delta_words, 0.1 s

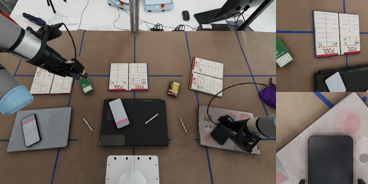R 479 657 27, 0 100 0, -69 0 72, 87. L -236 436 232, 40 92 1, 92 -40 -5, 44. Camera 691, 1 94 35, 100 -1 0

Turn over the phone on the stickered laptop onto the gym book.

R down 2 near 1 L open 1
